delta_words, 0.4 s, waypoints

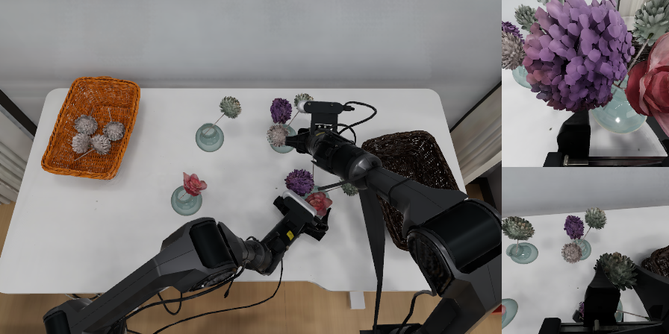R 157 739 425, 3 80 59, 100 1 -7, 39. L 172 877 319, 62 31 72, 75 1 -66, 80. Camera 907, 1 90 43, 100 -1 0

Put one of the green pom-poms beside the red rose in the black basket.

R right 3 up 13 away 8 tipright 1 close 12 L right 0 close 11
